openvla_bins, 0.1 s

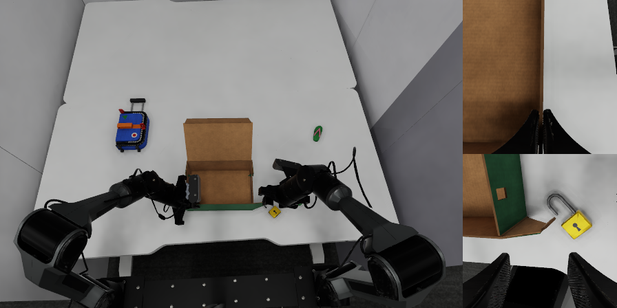R 123 141 849, -30 41 86, 95 22 23, 45. L -111 158 896, 49 38 79, 1 90 -44, 3. Camera 939, -1 -44 -90

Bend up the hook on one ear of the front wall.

128 128 128 128 128 127 105 128 128 128 128 128 128 0
